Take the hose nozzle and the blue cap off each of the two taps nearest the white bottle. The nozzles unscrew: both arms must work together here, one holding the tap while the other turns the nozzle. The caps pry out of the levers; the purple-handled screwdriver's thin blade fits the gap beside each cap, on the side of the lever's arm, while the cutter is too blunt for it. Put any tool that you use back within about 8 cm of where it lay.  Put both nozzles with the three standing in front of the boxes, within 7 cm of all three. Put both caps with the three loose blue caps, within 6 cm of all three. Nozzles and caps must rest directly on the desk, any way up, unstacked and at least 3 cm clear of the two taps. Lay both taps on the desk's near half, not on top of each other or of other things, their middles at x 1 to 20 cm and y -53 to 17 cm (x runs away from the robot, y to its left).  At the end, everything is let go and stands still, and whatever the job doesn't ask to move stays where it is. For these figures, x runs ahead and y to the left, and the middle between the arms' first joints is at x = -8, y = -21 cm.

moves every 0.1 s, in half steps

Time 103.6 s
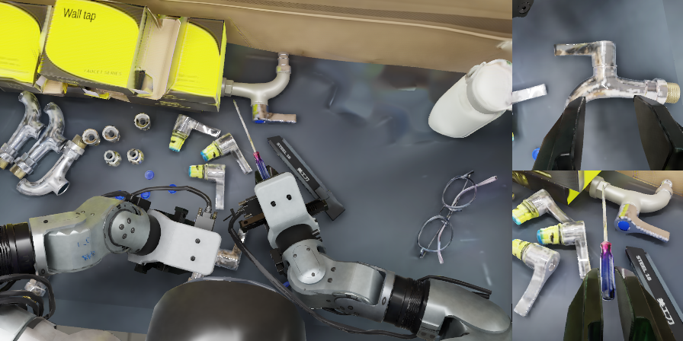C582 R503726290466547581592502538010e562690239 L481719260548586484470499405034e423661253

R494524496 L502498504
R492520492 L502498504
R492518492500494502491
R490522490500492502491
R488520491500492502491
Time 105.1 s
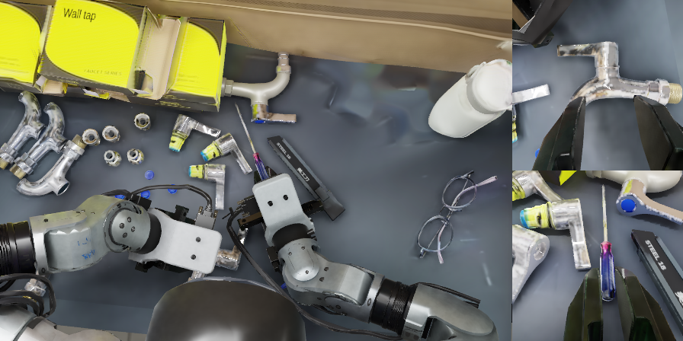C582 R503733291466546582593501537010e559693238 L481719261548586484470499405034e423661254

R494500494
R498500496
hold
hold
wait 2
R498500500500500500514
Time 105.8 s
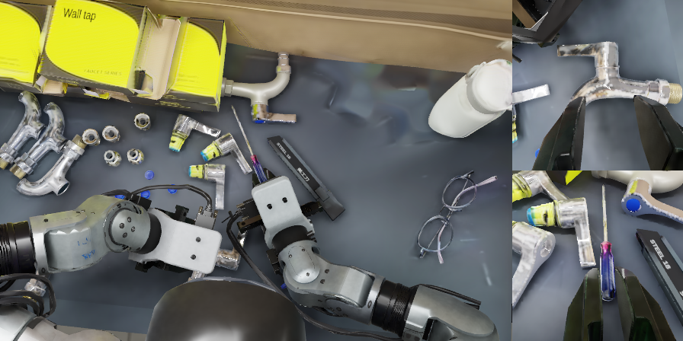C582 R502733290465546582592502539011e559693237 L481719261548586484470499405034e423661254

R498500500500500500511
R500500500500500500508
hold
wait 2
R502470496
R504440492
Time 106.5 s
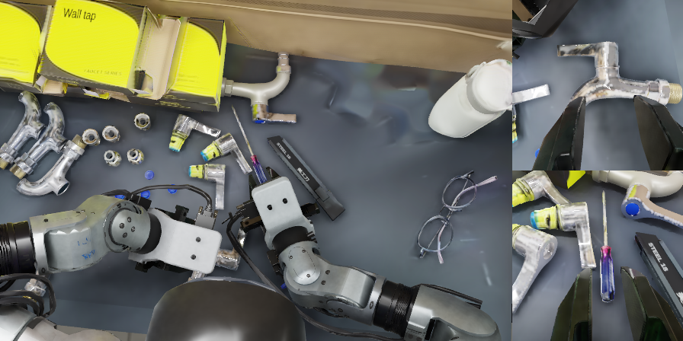C582 R502730290465545582592501539020e560692237 L481719261548586484470499405034e423661254

R502448492
R514452491496500500500 L528502489498508496500
R534454493 L555506478496516492500
R538452494496498498500 L559506475496518492500
R546462494496496500500 L553508482498514494500
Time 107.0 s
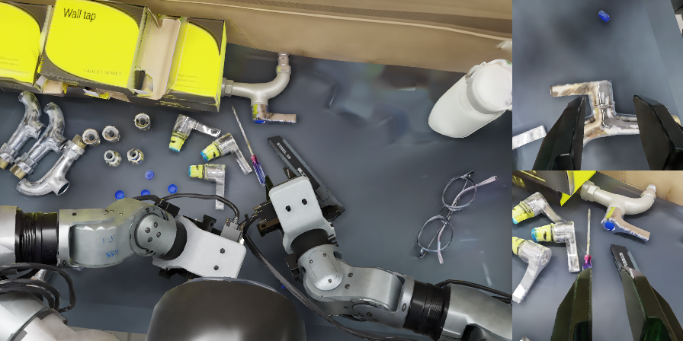C582 R509720288465548581592500540020e567684237 L490720257550583477460498408034e428666260

R560470495494496500500 L555506482498514494500
R572474497494496500500 L561506479498516494500
R568472497494496502500 L549506484498514494500
R568472497494496504500 L542506490500512496500
R566472499496496504500 L534504493500508496500
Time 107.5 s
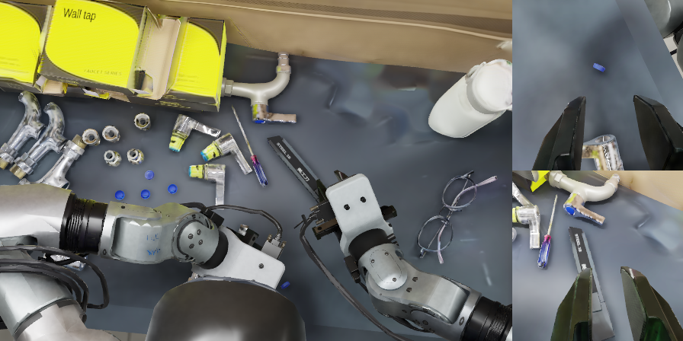C582 R526716286464553577591500542020e577668230 L502721252551580468449498414034e437672267

R542478502 L522504495502506498500
R534482505500498504500 L512502501
R538486504498498500500 L510502502502502498500
R548486504 L510500500
R538488504 L508500500500504498500
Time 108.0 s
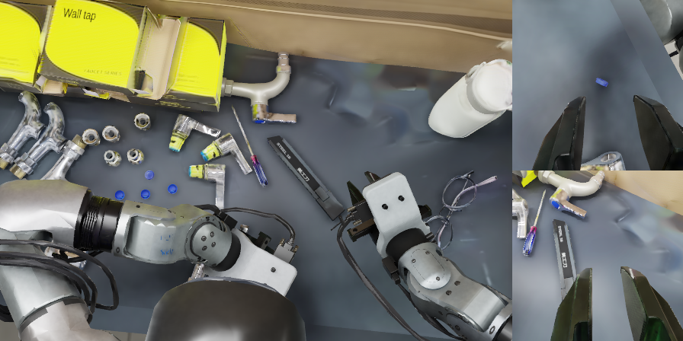C582 R534713285461554574589502545020e579657226 L505721251551579467447499415034e441673269

R532490505498502500500 L508500498e508494508
R528490507 L506500500
R526492507 L506500500
R524492507 L506500498
R524494505 L506498498
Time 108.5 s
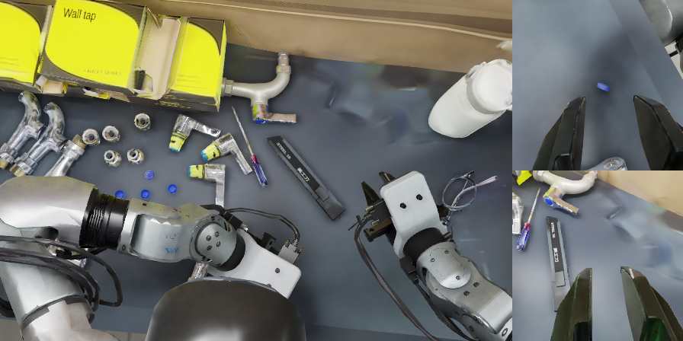C582 R538711285461555574589503546020e578653224 L506722251551579466446499416034e442673270

R520496507 L504498500
R514496507 L506498500502502498500
R512498507 L510498498502504498500
R510498506 L508498500
R510498506 L504500502
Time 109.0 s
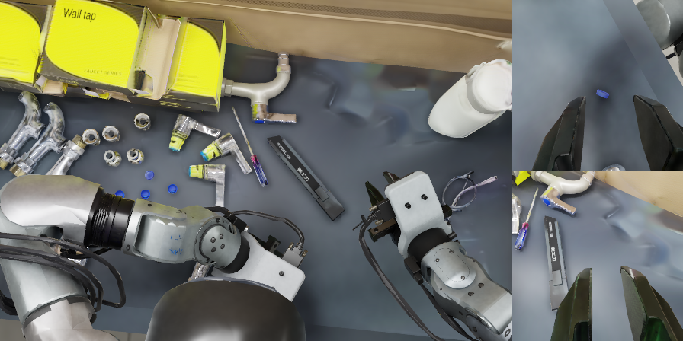C582 R539711285461555574589503545020e578652224 L508722250551579465445498416034e443673270

R510498506
R508498506
R506498504
hold
hold
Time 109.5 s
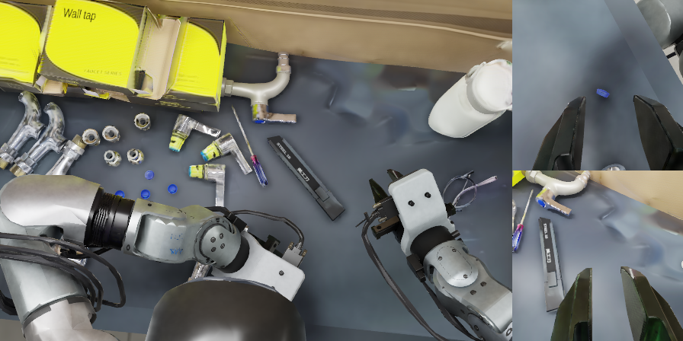C582 R540711286462555574590502544020e578652224 L507722250551579465445499416034e443674270

hold
hold
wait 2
L508514498500500498494
L512526497500500500494
L512534497
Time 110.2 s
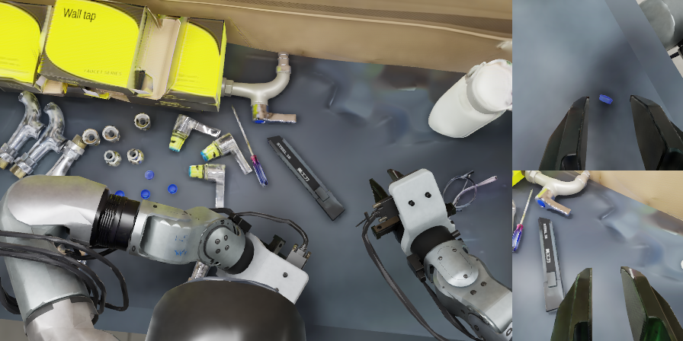C582 R540711286462555575590502544020e578652224 L509724250551578465444500417029e445675270

L508532500
L504522500
L500518500
L498518498
L498518496
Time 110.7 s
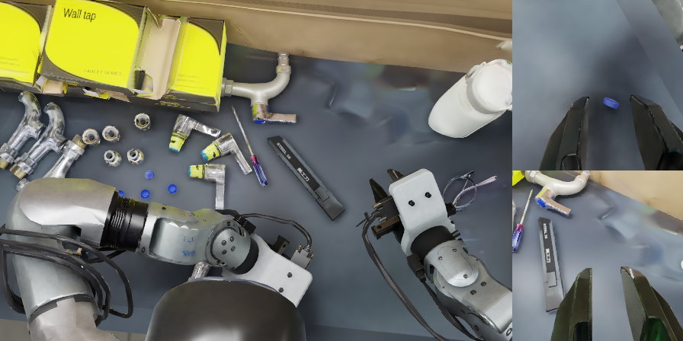C582 R540711286462555575590502544020e578652224 L510728250551579466445500417029e446678270

L498518498
L500518498
L500518498
L498512496
L498508496
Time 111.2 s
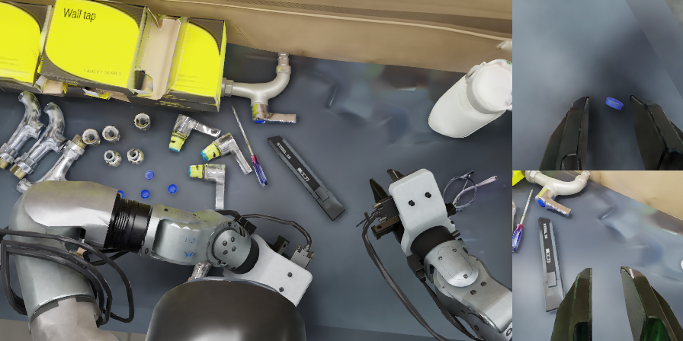C582 R540711286462555575590502544020e578652224 L510731250551579466445500416029e447679270

L498504496
L498504496
L498504496
L498504496
L498502498
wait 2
R500500500500498500540 L500500500498500500471
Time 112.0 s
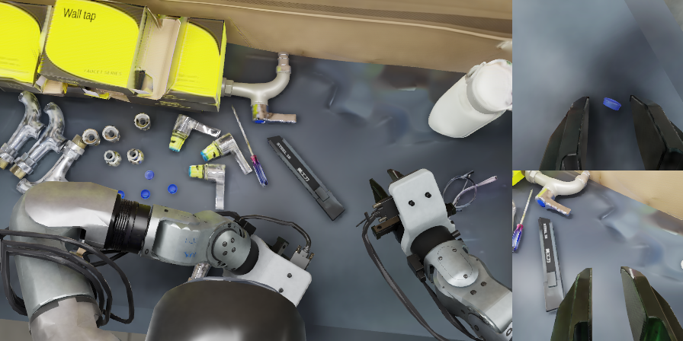C582 R540711286462555574590502544027e578652224 L510732250551579466445499416022e447680269

R500500500500498500540 L500500500500500500471
R500500500500500500536 L500500500500500500486
R500500500500500500518 L498500500500500500490
R498500500500500500507 L498500498500500500490
L498500498500500500490
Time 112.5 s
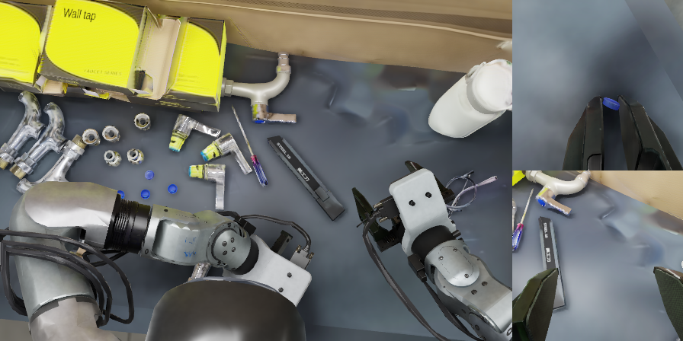C582 R540711286462555574589502545070e578652224 L510731250551579466445499416011e446679270

hold
hold
L498470502
L498440502
L500434500
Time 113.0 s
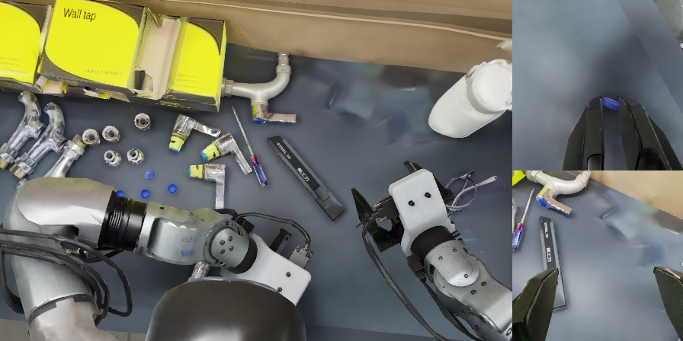C582 R540711286462555574589502545070e578652224 L510726250551579466445500417011e445676270

L476452509
L451468524
L447474528498502498490
L451482528500506494490
L443490531500506496490
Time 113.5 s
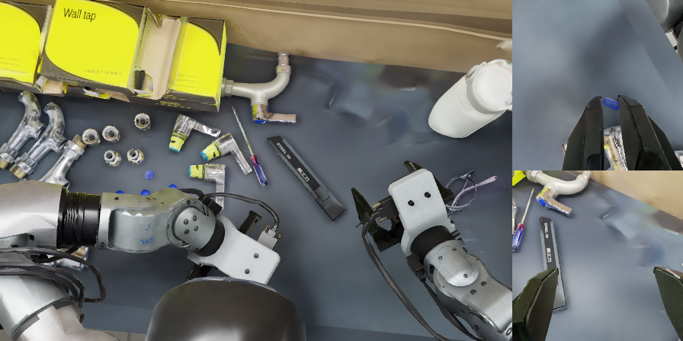C582 R540711286462555574589502545070e578652224 L499720256551579466446499416011e435669266

L436498537
L435500535500506498490
L434500537500506498490
L432500539
L430500539
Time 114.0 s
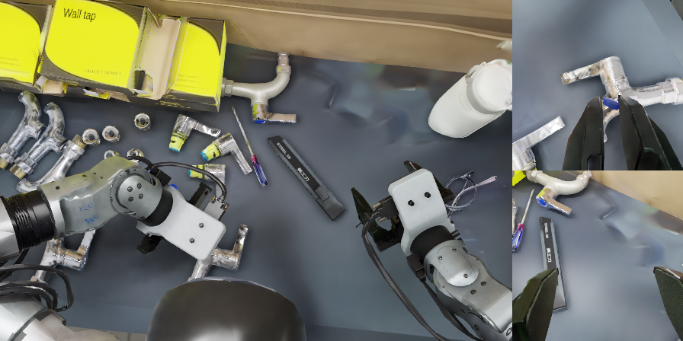C582 R540711286462555574589502545070e578652224 L483720264551579465444499417011e426664258

L430500539
L436500537
L455500528
L463498526502502498490
L465498526
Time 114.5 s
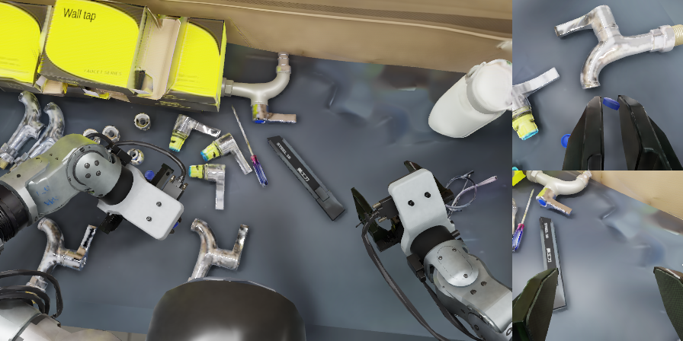C582 R540711286462555574589502545070e578652224 L472721270551578463442499418011e424663255

L465498526
L469498521
L475496519
L479496517
L483496515
